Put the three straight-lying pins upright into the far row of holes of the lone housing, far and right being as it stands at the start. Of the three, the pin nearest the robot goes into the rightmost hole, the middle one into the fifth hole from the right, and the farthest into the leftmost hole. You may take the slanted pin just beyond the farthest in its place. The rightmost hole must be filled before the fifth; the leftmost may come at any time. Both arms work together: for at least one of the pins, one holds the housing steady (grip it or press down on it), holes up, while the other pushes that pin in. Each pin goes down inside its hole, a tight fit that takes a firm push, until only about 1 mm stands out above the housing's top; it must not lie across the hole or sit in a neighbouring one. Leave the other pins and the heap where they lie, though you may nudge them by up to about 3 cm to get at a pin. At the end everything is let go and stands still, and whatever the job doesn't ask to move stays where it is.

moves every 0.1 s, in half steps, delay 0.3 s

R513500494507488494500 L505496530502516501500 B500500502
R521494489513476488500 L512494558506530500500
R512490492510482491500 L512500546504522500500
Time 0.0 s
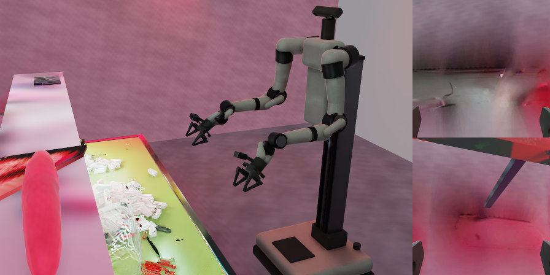C520 R478691767425563483462478590089e591641802 L531695641436567461464518591089e637642692

R508484497511482494500 L520506542503520497500
R518486488515474489500 L517498560505530498500
R523486485518470488500 L517496576507536498500
R519484490518472488500 L519498572507534498500
R519482490518470488500 L519498572506536500500
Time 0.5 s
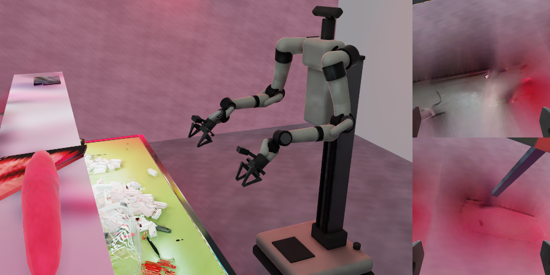C520 R484693764435573478446476581089e589638808 L532693652429566476483516597089e645642689

R520482488518470488500 L516494573506538500500
R517482490518470488500 L517494571506536500500
R518482488516472487500 L516490573506536500500
R517482490517472485500 L516492575506536500500
R518484492519472486500 L516492573506536500500
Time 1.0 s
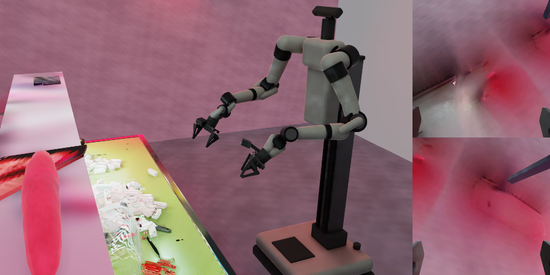C520 R492692760452584475424474560089e582630816 L536692670426567504515511598089e654639683

R517486494518472488500 L515490570506536500500
R517488494518472488500 L513488570506536502500
R517488494519472486500 L511486569506536502500
R516484491519472486500 L511484569506536502500
R514482493518472488500 L510484568504536501500
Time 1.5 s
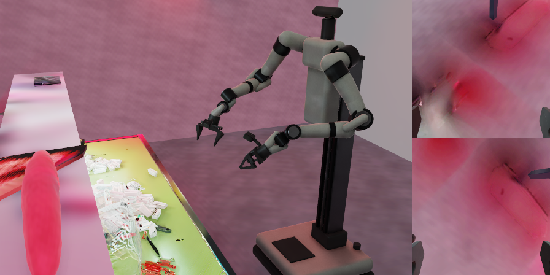C520 R500691756471593478408480534089e573619818 L540690690432566531545504589089e658635678

R517484490516472487500 L510484568503538503500
R518486488517472485500 L508484568505538504500
R517484485517472485500 L511490565504536501500
R515482478513474488500 L510492558504532500500
R513484479510478491500 L505490552504526501500
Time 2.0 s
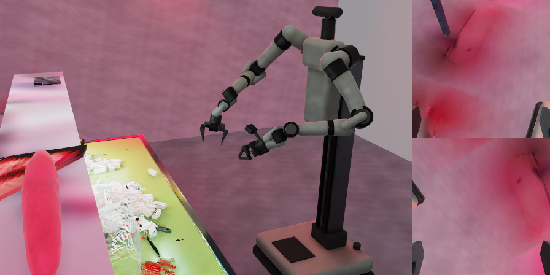C520 R508690754490599489401490508089e566608815 L544687710445562556572501569089e656632674

R511490487508482490500 L502490539503520503500
R506492491505488493500 L500494522502512501500
R498492495 L500498515501510498500
R495492496 L500496517500512500500
R499496497 L500494522502512501500
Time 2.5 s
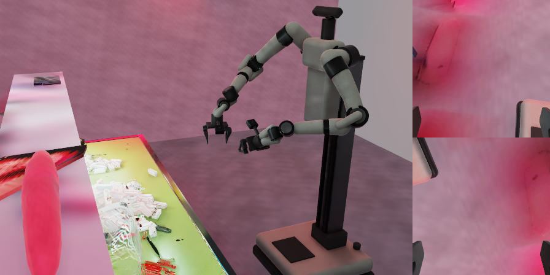C520 R513689751501600499401501489089e562601810 L547685723460559570587500550089e652631673

R499496497 L500496517502508501500
L499498513502506501500
L500498515502508501500
L500496515500508500500
L499496514500508500500
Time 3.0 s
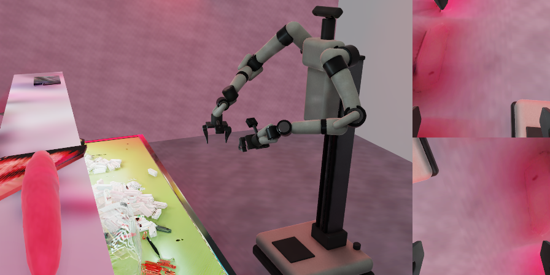C520 R512688751502600499401502487089e562601810 L548685728466559573590499543089e650630674

L497496507
hold
hold
hold
hold
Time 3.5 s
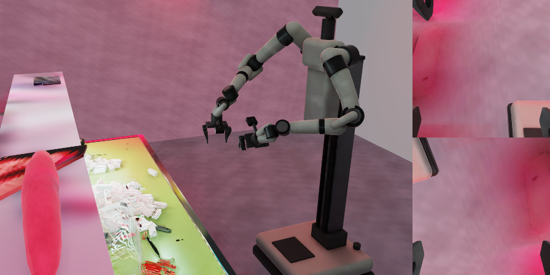C520 R512688751502600499401502487089e561600810 L548684731470558576593499538089e648631674

B505499502
B510498504
B515497505
B518496506
B519496506
B519495506
B519495507
B518495507
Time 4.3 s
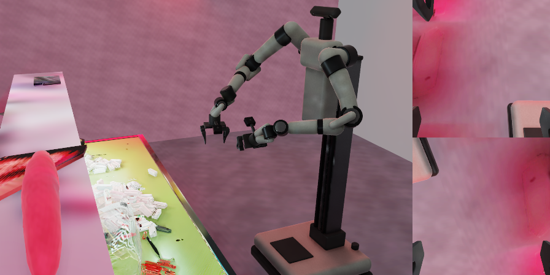C520 R509688748502600499401502486089e558600808 L545684729469558575592499538089e646631673

B518495507
B518495506
B519495506
B519495506
B519495506
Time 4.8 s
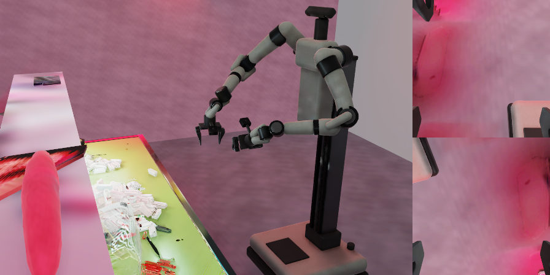C520 R504688745502600499401502484089e551600805 L540684726468558575592499540089e641631672

B519495506
B518496507
B518496507
B518496507
B519495506
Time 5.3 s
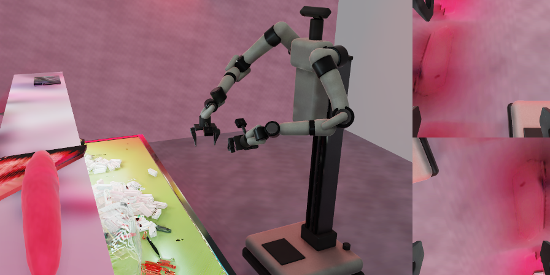C520 R498688741502600499402502483089e544600803 L534684723467558574591499541089e637631671

B519495506
B519495506
B519495507
B518495507
B518495507
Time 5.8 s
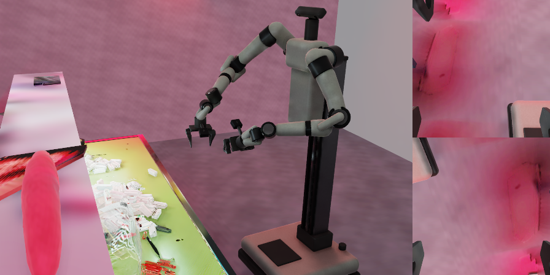C520 R492688738502600499402502481089e538600800 L529684720466558574590499543089e632631670

B518495506
B518495506
B519495506
B519495506
B519495507
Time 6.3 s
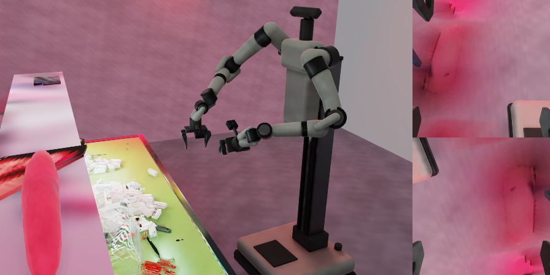C520 R487688734502600499402502479089e531600797 L524684717464558573590499545089e628631668

B519495507
B518495507
B518495506
B518495506
B518496506
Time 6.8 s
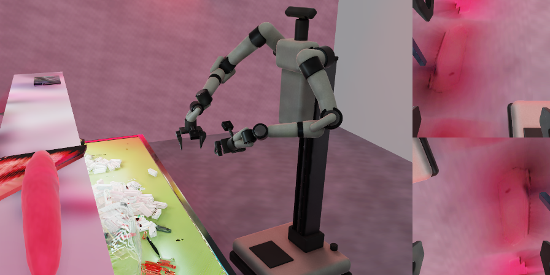C520 R481688730502600499403502477089e524600794 L518684714463558572589499546089e623631667

B519496507
B519496507
B519495506
B519495506
B518495506
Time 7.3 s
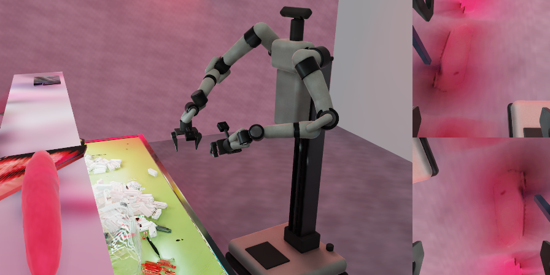C520 R476688726502600499403502476089e518600790 L513684711462558572588499548089e619631666

B518495507
B518495507
B518495507
B519495506
B519495506
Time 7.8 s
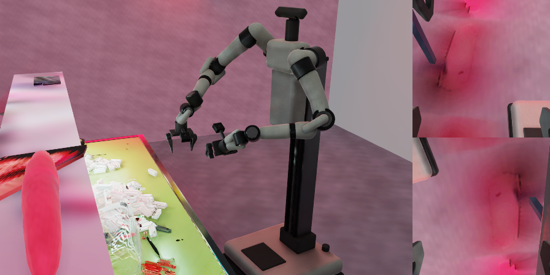C520 R470688722502600499403502474089e511600787 L508684707460558571587499549089e615631664

B519495506
B518495506
B518495507
B518495507
B518495507
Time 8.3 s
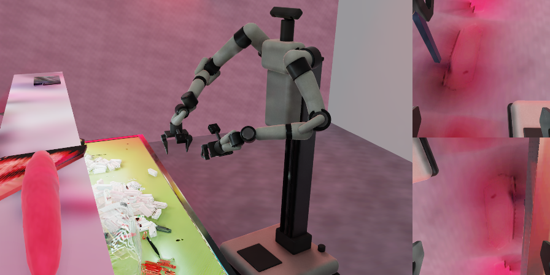C520 R465688718502600499404502472089e505600784 L503684704459558570586499551089e610631662

B518495506
B518495506
B519495506
B519495507
B519495507
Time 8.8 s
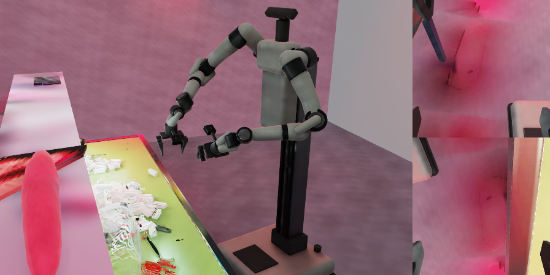C520 R460688713502600499404502471089e498600780 L498684700458558570585499552089e606631661

B519495506
B518495507
B518495506
B518496506
B518496507
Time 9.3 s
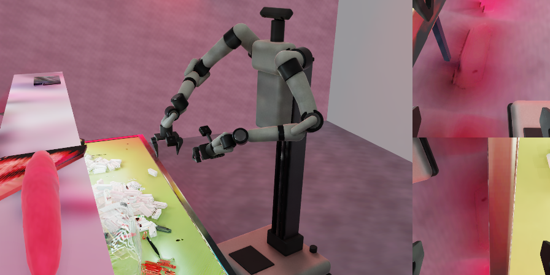C520 R455688709502600499405502469089e492600776 L493684696457558569584499554089e602631659

B518496507
B518496507
B519496506
B519496506
B519496506
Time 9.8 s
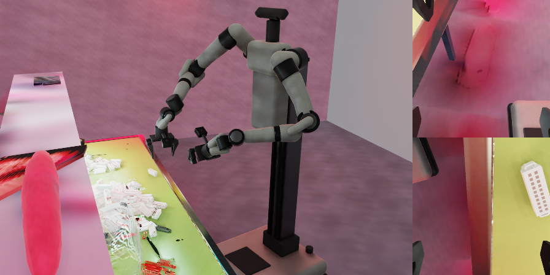C520 R450688705502600499406502467089e486600773 L488684693456558568583499555089e598631657

B519496506
B518496507
B518496507
B518496507
B519496506
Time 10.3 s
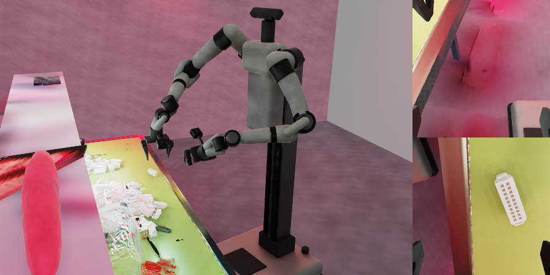C520 R444688700502600500406502466089e480600769 L483684689454558567582499557089e593631655

B519496506
B519496506
B519497506
B514498505
B509499503
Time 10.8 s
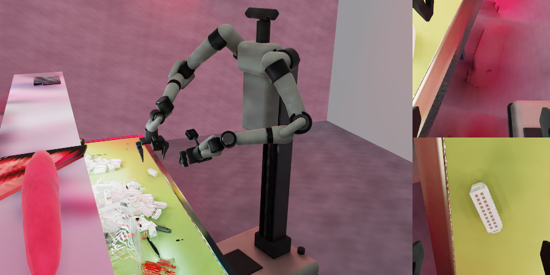C520 R440688696502600500407502464089e474600765 L479684685453558567581499558089e589631653

hold
hold
hold
hold
R487510491500500500460 L500502500500500500460
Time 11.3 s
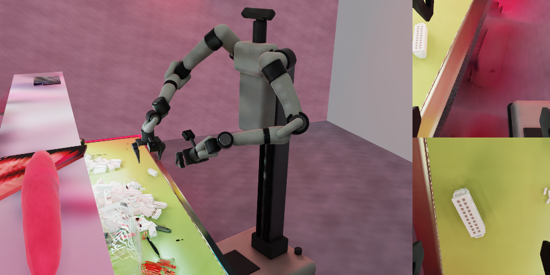C520 R436688693502600500407502463089e470601762 L476684683453558566581499559089e587631652

R477522481500502500460 L500502500500500500460
R475526477500502500460 L500502500500500500460
R480526473500500500460 L500500500500500500479
R481528474501500498471 L500500500500500500495
R480528473500500497487
R480528473
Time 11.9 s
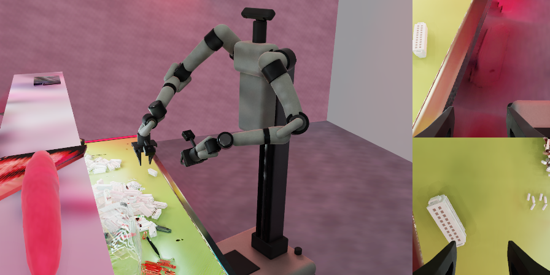C520 R431692690501600500407500463031e470603757 L476684683453558566581499559036e586631652

R483526476
R494520484
R496516485500502500500
R491516486
R489516487
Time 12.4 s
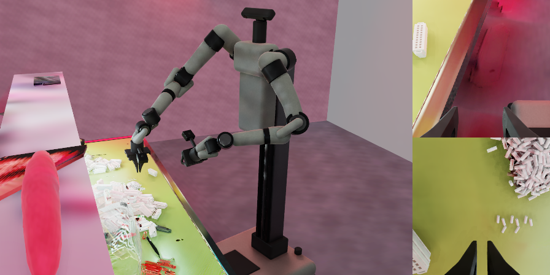C520 R425698685501600500407501463008e473605746 L476684683453558566581499559033e586631652

R495512486
R500508490
R502510494
R501514496
R502516497
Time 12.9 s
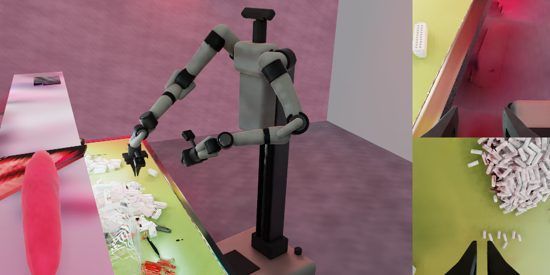C520 R423701682501600500407501464008e475606739 L476684683453558566581499559033e586631652

R504514495
R504512495
R501508498
R500506500
hold
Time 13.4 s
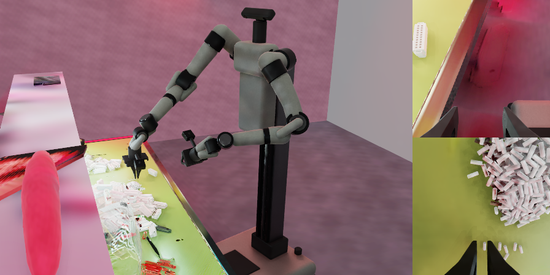C520 R423703681501600500407501464008e476607736 L476684683453558566581499559033e586631652

hold
hold
hold
hold
R498504499
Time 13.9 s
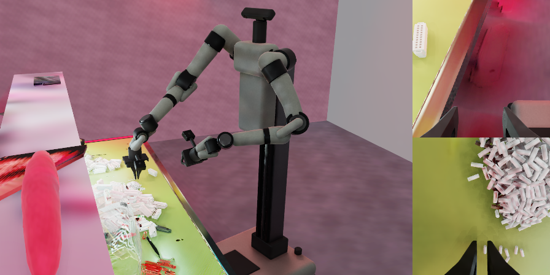C520 R423703681501600500407501464008e476607735 L476684683453558566581499559033e586631652

R498506499
R498506499
R500506500
R500506500
R500504500
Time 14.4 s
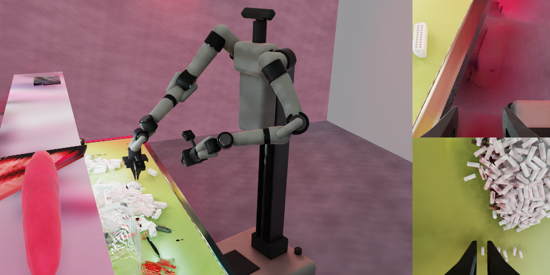C520 R423704681501600500407501464008e477607734 L476684683453558566581499559033e586631652

R501504498
R500504500
R500506500
R502506501
R502506501
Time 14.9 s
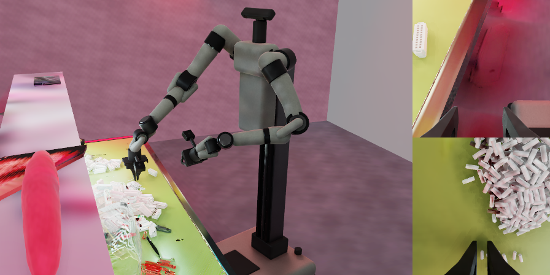C520 R423705681501600500407501464008e477607733 L476684683453558566581499559033e586631652

R502506501
R502506501
R503506502
R503506502
R500504503
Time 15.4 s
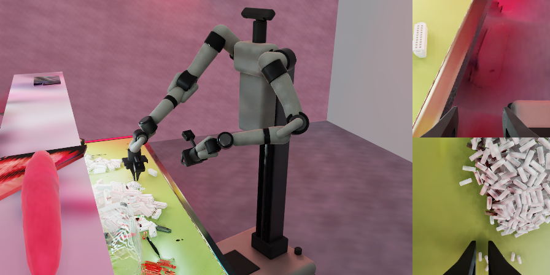C520 R422705681501600500407501465009e477607732 L476684683453558566581499559033e586631652

R502504501
R502504501
R502504501
R502504501
R502506501
R502504501
R503506502
R502504501
R502504501
R502504501500500500495
R502504501500500500495
R500502503
R504496505
R506498505
R498498506e504500488
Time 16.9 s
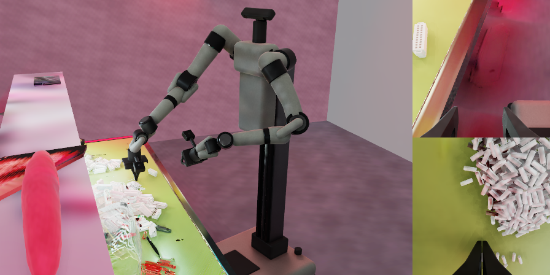C520 R423705681501600500407501465001e477607732 L476684683453558566581499559033e586630652

R496484505e491490509
R508472506 L500494500e504502498
R503476500e482486522 L499496502e505510496
R486490509e489486502 L502508501
R485498511 L504514495
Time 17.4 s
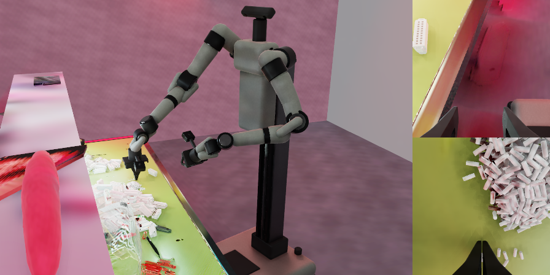C520 R424704681501600500407500464001e477607734 L475684682453559566581499559033e586629653

R496498502
hold
hold
hold
hold
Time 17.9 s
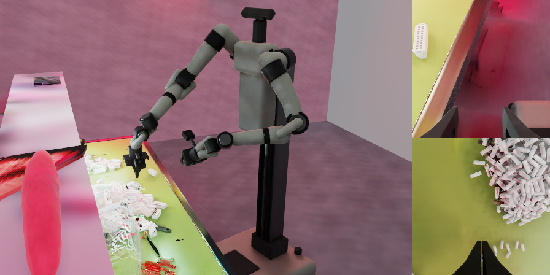C520 R424702681501600500407501465001e475605736 L475684683453558566581500559033e586631652

hold
R500490500486508502500
R502480501474516506500
R497480518471522506500
R498492533474524506500
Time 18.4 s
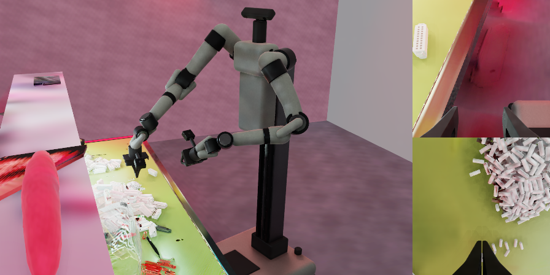C520 R424701680501600498406500465001e475606739 L475684683453558566581499559033e586631652

R507502532474522506500
R507506527471522506500
R511510530471522506500
R514514532472522505500
R516514529472520505500
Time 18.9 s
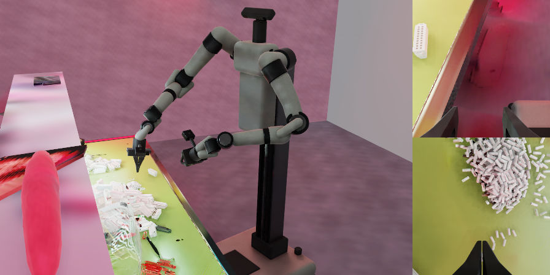C520 R425695681492595471402486483001e473610759 L475684683453558566581499559033e586631652

R514510525471520506500
R516510526469522505500
R517512527469522505500
R517512527471520506500
R517512524472520505500
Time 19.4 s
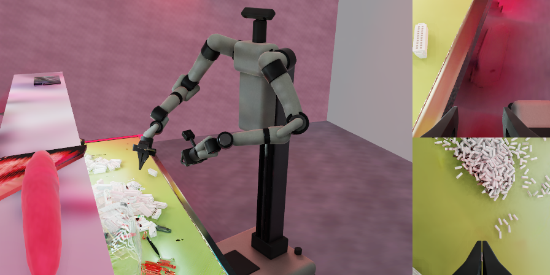C520 R427695685479583449402479507001e480619776 L475684683453558566581499559033e586631652

R515508523470520503500
R515506523469520505500
R517510524471520506500
R518510523469522505500
R516508522470520503500 L472516505502496501500
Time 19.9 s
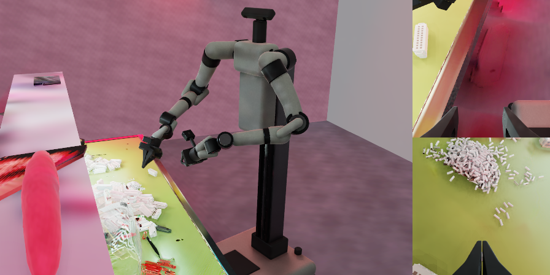C520 R429694690463565433407479530001e491627787 L475684683453558566581499559033e586631653

R514506518472520505500 L447528509503494502500
R510504510480514503500 L450522511502496504500
R511506513480514503500e552532496 L445514515503496507500
R506504519475518504500e562538493 L436522513503496507500
R512510514482514502500 L450520511502496504500
